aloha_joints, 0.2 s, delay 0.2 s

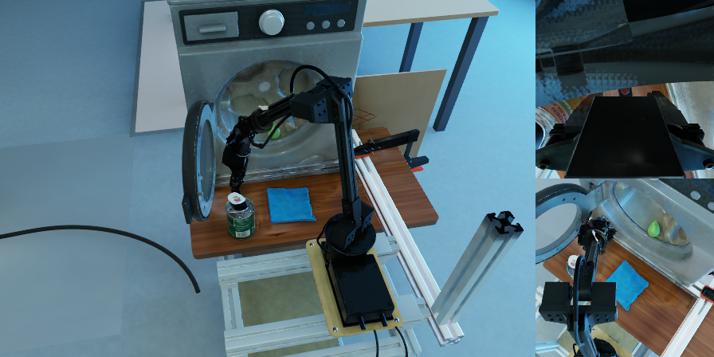R joints 37 16 28 8 38 -40, 245 198 79, 7 16 -98, 94 -33 1, 39. Camera -459 236 806, 69 -11 -72, -16 -99 0
[0.653, 0.282, 0.486, 0.138, 0.660, -0.700, 0.79]

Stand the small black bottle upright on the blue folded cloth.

[0.668, 0.418, 0.480, 0.168, 0.532, -0.727, 0.77]
